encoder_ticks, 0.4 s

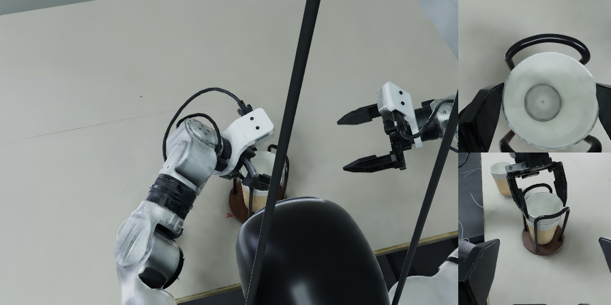R joints -85 -82 99 30 91 -14 78, 318 -186 181, 24 88 -42, 96 -27 0, 81. L joints -82 19 -43 36 -17 46 -61, 355 -66 109, 9 -68 -73, -99 -16 3, 71. Camera -148 120 879, 57 -15 -81, -25 -97 0
1080,1112,3170,2387,3080,1891,2932,81,1113,2261,1563,2462,1858,2573,1353,71

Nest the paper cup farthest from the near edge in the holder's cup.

1080,1112,3170,2387,3080,1891,2932,82,1118,2260,1563,2463,1859,2568,1357,82
